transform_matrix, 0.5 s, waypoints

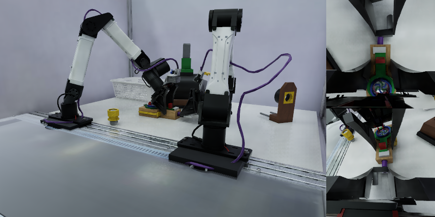R 276 -85 35, -8 97 -24, 97 2 -22, 46. L 285 2 35, 1 -71 -71, -100 -1 0, 56. Camera -598 -497 284, 83 50 -23, 51 -86 0
right matrix: 0.209 0.975 -0.076 0.276 0.247 0.022 0.969 -0.085 0.946 -0.222 -0.236 0.035; gripper: 0.046
left matrix: 0.005 -1.000 0.008 0.285 -0.706 -0.009 -0.708 0.002 0.708 -0.002 -0.706 0.035; gripper: 0.056

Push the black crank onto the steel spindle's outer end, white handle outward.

right matrix: 0.174 0.981 -0.088 0.272 0.224 0.047 0.973 -0.074 0.959 -0.189 -0.211 0.042; gripper: 0.000
left matrix: 0.004 -1.000 0.012 0.285 -0.707 -0.011 -0.707 0.003 0.707 -0.005 -0.707 0.035; gripper: 0.015
